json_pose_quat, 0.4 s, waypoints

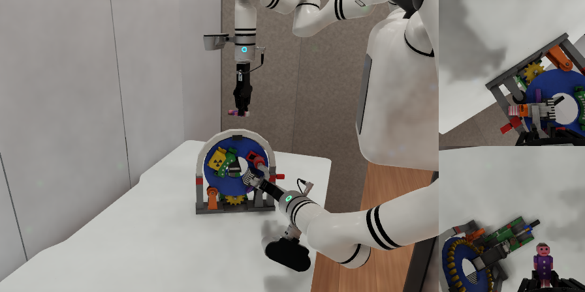R 380 -168 247, -3 2 -100, -11 -99 -2, 21. L 253 26 121, 51 -84 -21, 78 35 51, 20. Camera 117 763 515, 32 -88 -37, -94 -34 0
{"right": {"position": [0.380, -0.168, 0.247], "rotation": [0.010, -0.998, 0.055, 0.014], "gripper": 0.021}, "left": {"position": [0.253, 0.026, 0.121], "rotation": [0.612, 0.552, 0.547, -0.148], "gripper": 0.020}}

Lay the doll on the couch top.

{"right": {"position": [0.377, -0.166, 0.239], "rotation": [0.010, -0.995, -0.096, 0.013], "gripper": 0.000}, "left": {"rotation": [0.612, 0.552, 0.547, -0.147], "gripper": 0.019}}
